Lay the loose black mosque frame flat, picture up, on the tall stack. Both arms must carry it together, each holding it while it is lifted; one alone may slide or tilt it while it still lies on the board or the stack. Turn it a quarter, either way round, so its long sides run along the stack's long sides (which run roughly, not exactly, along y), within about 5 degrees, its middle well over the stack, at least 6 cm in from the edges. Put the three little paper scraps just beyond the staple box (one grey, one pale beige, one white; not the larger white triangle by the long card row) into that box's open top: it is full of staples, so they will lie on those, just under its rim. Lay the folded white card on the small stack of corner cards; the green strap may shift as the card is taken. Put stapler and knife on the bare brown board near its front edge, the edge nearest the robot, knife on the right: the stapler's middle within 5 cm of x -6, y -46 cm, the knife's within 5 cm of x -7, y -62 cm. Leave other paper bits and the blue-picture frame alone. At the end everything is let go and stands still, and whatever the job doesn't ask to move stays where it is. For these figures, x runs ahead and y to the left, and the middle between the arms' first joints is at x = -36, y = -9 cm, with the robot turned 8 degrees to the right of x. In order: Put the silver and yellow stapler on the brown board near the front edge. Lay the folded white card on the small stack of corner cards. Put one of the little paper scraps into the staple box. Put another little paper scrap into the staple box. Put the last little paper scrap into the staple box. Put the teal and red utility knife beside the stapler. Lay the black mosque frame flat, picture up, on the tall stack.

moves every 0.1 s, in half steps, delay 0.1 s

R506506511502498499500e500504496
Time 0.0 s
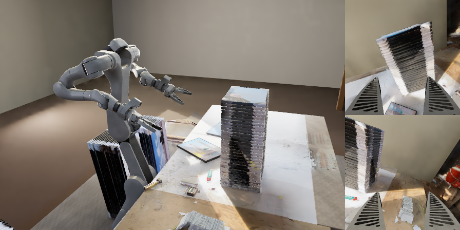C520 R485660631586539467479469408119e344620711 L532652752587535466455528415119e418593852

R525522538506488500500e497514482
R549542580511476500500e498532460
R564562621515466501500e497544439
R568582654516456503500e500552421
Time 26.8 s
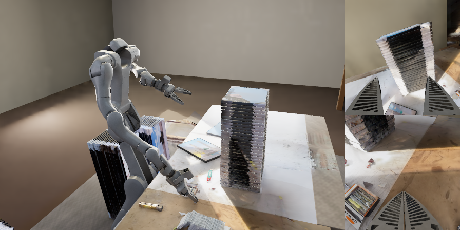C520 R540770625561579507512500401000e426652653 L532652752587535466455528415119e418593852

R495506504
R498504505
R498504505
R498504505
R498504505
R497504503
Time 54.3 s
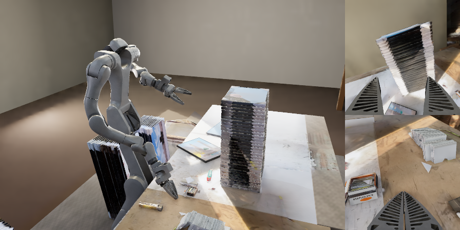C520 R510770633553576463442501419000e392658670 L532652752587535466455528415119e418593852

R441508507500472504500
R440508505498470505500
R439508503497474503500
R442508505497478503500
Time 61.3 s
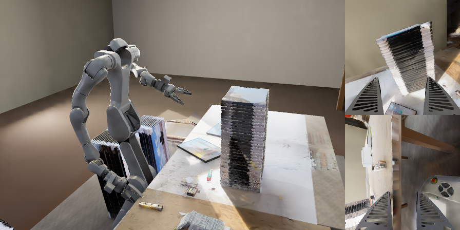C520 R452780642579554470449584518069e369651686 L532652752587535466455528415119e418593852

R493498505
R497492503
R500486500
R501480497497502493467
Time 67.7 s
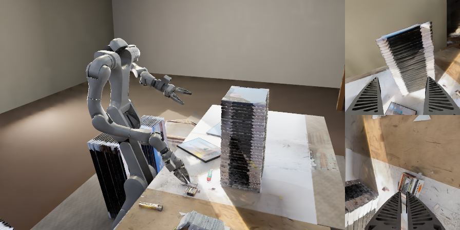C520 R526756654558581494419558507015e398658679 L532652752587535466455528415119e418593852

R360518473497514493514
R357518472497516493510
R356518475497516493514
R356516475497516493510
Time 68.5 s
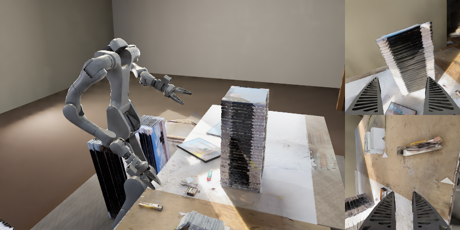C520 R478758645569570479433572520048e357644688 L532652752587535466455528415119e418593852

R369524487499512496512
R385528500497508499508
R421524506498504501507
R445522506
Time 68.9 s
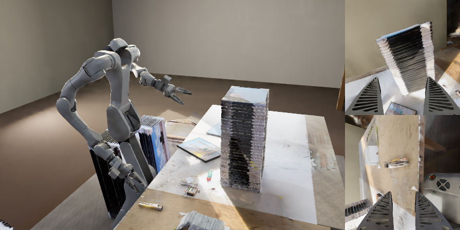C520 R456761643570566474438575523061e349637692 L532652752587535466455528415119e418593852

R474510499
R486506497
R492502495
R492502495
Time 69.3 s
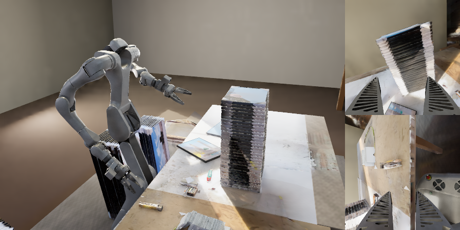C520 R452763644570567473438575524063e348636692 L532652752587535466455528415119e418593852

R492502495
R494502496
R497502497
hold
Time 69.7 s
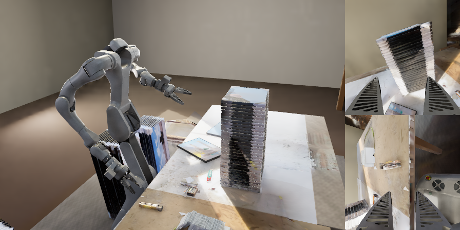C520 R451763644569567473438574524063e348636692 L532652752587535466455528415119e418593852

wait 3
R498510501498504494500
R496522501495506487500
R505538502493510481500
R513550506492514478500
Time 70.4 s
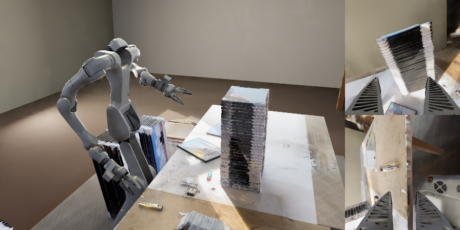C520 R449766643572562469443579523063e352638694 L532652752587535466455528415119e418593852

R526546501495510487500
R535536497
R536520493499500496496
R528518496
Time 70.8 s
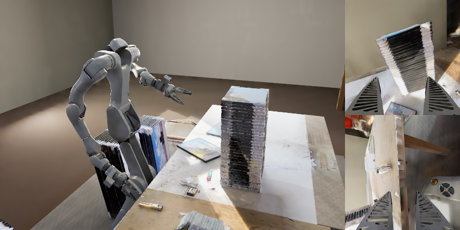C520 R452774643575555463450583524063e364646694 L532652752587535466455528415119e418593852

R522516501
R515514505
R511512507
R511510507
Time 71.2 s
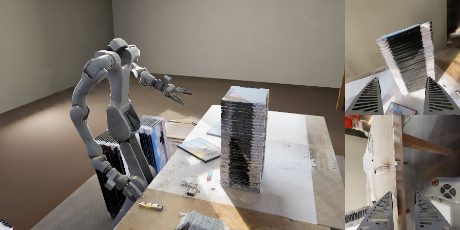C520 R453778642575555462451584523060e369649693 L532652752587535466455528415119e418593852

R509508507
R507508508
R501506508502492499500
R493504511503488501500
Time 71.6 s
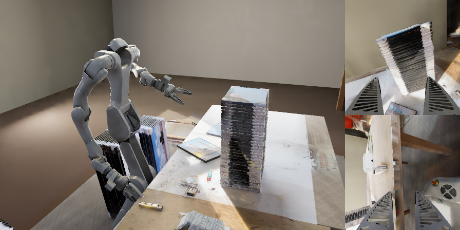C520 R454779642576554463451584523060e371650692 L532652752587535466455528415119e418593852

R487504511501486502500
R485504512501486502500
R492502512501490502500
R496498512
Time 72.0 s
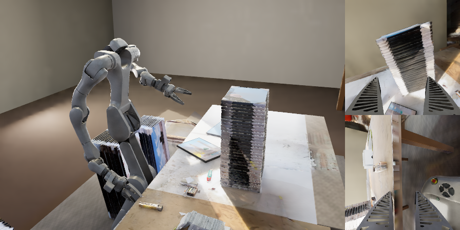C520 R452779642578554468450584520060e368650689 L532652752587535466455528415119e418593852

R499492513
R502488510
R505482509498498494476
R507478506495498487476
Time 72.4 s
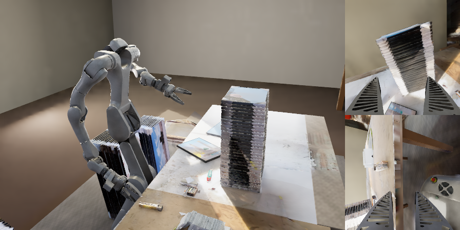C520 R452777643579554469450584519053e366649689 L532652752587535466455528415119e418593852

R509478507494498485491
R516478509494498485500
R516486509497498491500
R512498510
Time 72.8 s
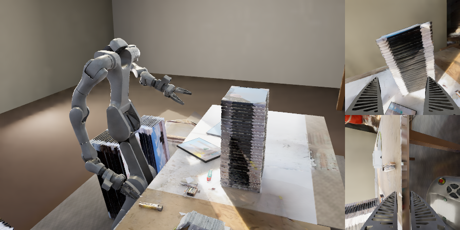C520 R451772642583545467458589516034e369650689 L532652752587535466455528415119e418593852

R512498510
R510498509
R510498509
R510500509
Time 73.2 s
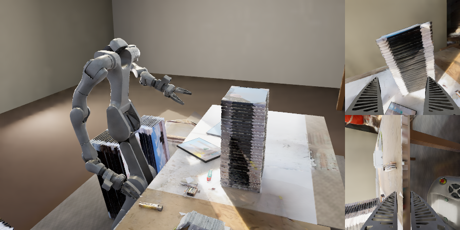C520 R452772643583544467459590516034e370651689 L532652752587535466455528415119e418593852

R506500504
R505500502
hold
hold
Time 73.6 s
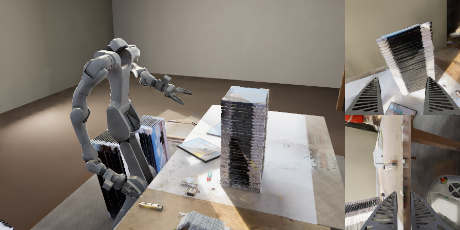C520 R453772643584544467459590516034e370651689 L532652752587535466455528415119e418593852

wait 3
R502500499
R506502498
R506502498
hold
R500500500500500500465
R500502500500500500465
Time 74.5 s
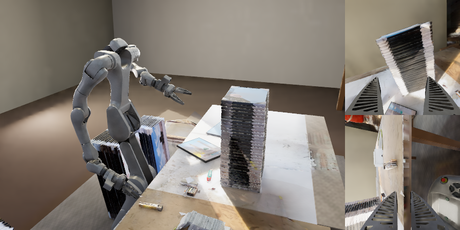C520 R454772643584544467459590515025e371651688 L532652752587535466455528415119e418593852

R500502500500500500485
hold
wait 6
R498486501
R496474501
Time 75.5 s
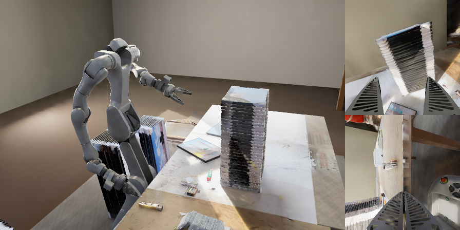C520 R454772643584544468459590516001e370650689 L532652752587535466455528415119e418593852

R499448503501498502499
R503430503500498504499
R537446503500496511499
R570474506503492518499
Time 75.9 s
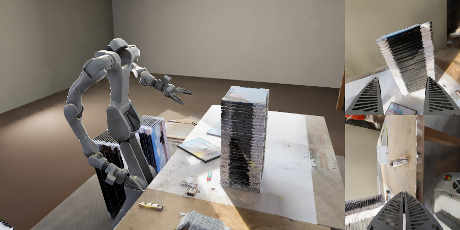C520 R458763645583547470456589516001e359645691 L532652752587535466455528415119e418593852

R605478508503490520499
R623480514503488520499
R636478509503486520499
R641476505503486520499
